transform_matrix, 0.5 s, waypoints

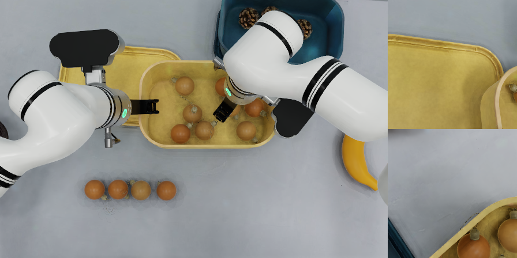R 413 -86 68, 11 1 -99, -76 64 -8, 36. L 402 72 88, 30 -25 -92, -3 -97 25, 4. Camera 154 15 857, 26 -4 -96, -1 -100 4
right matrix: -0.635 -0.764 0.110 0.413 -0.768 0.640 0.009 -0.086 -0.077 -0.079 -0.994 0.068; gripper: 0.036
left matrix: 0.954 -0.030 0.299 0.402 0.047 -0.968 -0.246 0.072 0.297 0.249 -0.922 0.088; gripper: 0.004

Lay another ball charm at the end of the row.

right matrix: -0.562 -0.820 0.110 0.388 -0.825 0.566 0.002 -0.080 -0.063 -0.090 -0.994 0.141; gripper: 0.015
left matrix: 0.953 -0.030 0.302 0.403 0.049 -0.967 -0.249 0.071 0.300 0.252 -0.920 0.089; gripper: 0.000
